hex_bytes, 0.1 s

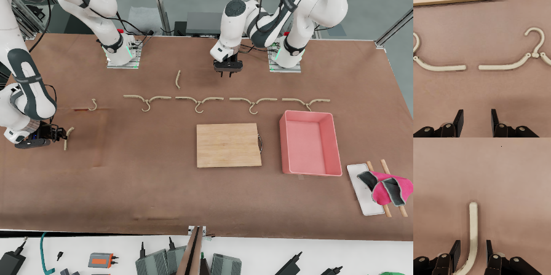R -759 892 295, 0 100 0, -99 0 -17, 38. L 105 780 610, 0 100 0, -100 0 5, 41. Camera 932, 0 95 32, 100 0 0

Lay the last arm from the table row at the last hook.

80080080080080080091D800800800800800800875
